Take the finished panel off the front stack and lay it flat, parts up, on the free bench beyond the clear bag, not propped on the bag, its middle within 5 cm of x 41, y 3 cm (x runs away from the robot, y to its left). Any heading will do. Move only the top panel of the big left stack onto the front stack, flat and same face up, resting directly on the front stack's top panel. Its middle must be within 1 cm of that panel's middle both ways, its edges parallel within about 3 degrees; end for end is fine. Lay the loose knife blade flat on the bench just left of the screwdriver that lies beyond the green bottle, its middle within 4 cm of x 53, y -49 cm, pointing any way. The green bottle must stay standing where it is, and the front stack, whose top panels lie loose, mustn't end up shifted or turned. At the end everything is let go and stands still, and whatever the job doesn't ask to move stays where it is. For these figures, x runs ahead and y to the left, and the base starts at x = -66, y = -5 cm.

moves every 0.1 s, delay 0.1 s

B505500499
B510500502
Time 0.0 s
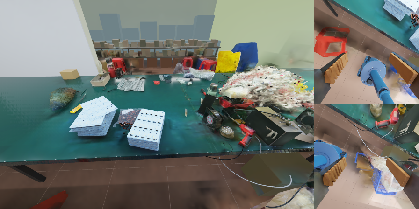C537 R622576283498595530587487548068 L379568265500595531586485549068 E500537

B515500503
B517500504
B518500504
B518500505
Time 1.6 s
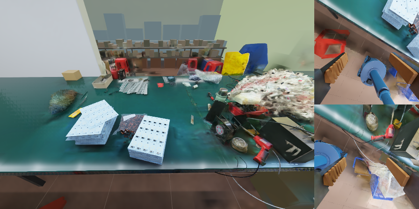C537 R618574282498595530587487548068 L375566265500595531586485549068 E500537

B518501505
B518501505
B518501505
B518501505
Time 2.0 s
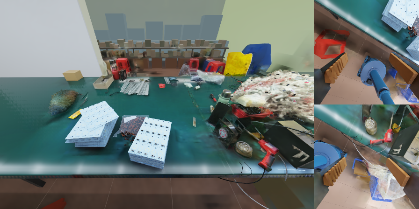C537 R621576284498595530587487548068 L377568268500595531586485548068 E500537

B518501505
B518500506
B518500506
B518501505
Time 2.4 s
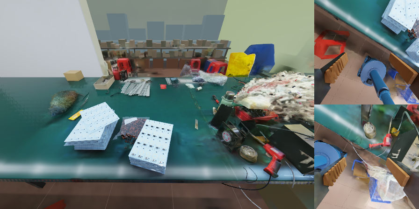C536 R621572288498595530587487548068 L378563272500595531586485548068 E500537

B519501505
B519501505
B519501505
B518501506
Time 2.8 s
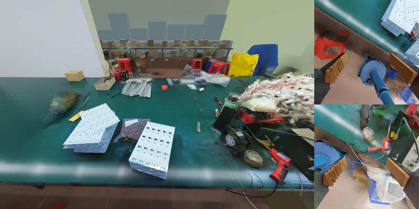C536 R620575280498595530587487547068 L376566266500595531587485547068 E500537

B518501506
B518501505
B518501505
B518501505
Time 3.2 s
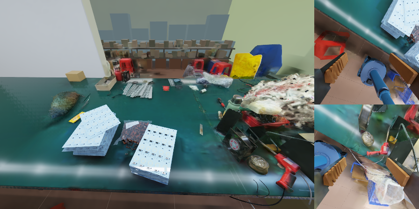C536 R621574283498595530587487547068 L378566268500595531586485548068 E500537

B518501505
B518501505
B518501505
B519501506
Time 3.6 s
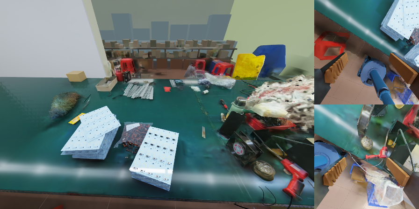C536 R620575282498595530587487548068 L377566266500595531586485548068 E500537

B519501505
B519501505
B518501505
B518501505
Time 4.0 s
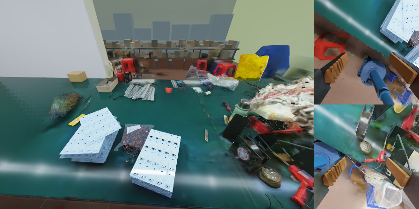C536 R621573282498595530588487546068 L377564271501595531587485546068 E500537

B518501506
B518501506
B518501505
B518500505
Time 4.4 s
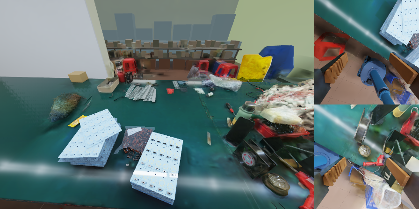C537 R624574283498595530587487547068 L380566269500595531587485547068 E500537

B518500505
B518500505
B519501505
B519501506
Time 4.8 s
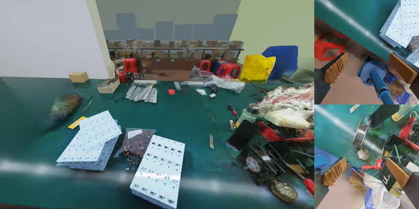C536 R620574282498595530588487546068 L376566269500595531587485547068 E500537

B514501504
B509501502
hold
hold
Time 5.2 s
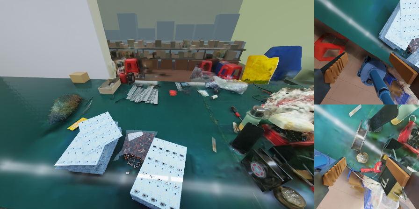C536 R623572284498595530587487548068 L379564266500595531586485549068 E500537

hold
hold
E540596
E540596
